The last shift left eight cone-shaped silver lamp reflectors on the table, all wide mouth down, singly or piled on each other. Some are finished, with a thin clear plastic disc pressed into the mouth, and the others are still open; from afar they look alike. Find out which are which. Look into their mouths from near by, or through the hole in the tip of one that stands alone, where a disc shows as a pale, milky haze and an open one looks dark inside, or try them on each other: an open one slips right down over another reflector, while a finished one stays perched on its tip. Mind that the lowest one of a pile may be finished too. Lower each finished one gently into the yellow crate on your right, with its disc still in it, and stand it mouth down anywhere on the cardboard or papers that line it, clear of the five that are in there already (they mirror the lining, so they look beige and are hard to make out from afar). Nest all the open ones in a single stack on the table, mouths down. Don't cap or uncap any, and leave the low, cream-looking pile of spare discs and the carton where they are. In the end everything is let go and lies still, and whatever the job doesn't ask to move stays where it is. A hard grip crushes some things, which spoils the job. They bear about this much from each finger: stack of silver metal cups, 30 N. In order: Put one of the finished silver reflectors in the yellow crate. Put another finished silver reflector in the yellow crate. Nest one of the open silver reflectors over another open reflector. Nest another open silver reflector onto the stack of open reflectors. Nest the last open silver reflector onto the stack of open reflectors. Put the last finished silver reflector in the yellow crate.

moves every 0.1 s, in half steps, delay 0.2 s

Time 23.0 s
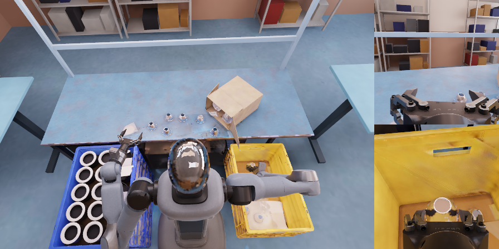C558 R623884389506582557599503484070e634740313 L415763405524522595597500476104e410779250

R535632509497510497500
R529620493496506496500
R519602494
R519576488
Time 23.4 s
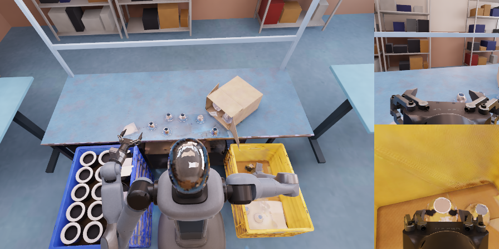C558 R626909394510583555598503478070e624762317 L415763405524522595597500476104e410779250

R516558488e453556496
R513538491e465540494
R509532489
R506522492
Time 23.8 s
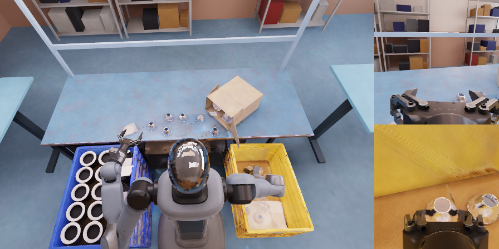C558 R628921393511583555597502477070e614774318 L415763405524522595597500476104e410779250

R503518495
R502510496500500500517
R500504497500500500517
R497502497499500501514
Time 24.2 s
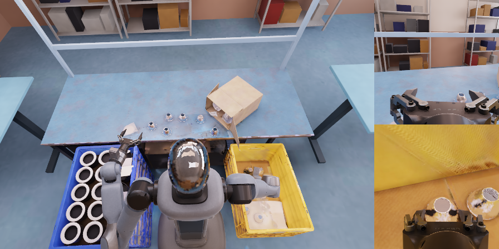C558 R629924392511583555597502477072e611778319 L415763405524522595597500476104e410779250

R497502497499500501505
hold
hold
hold
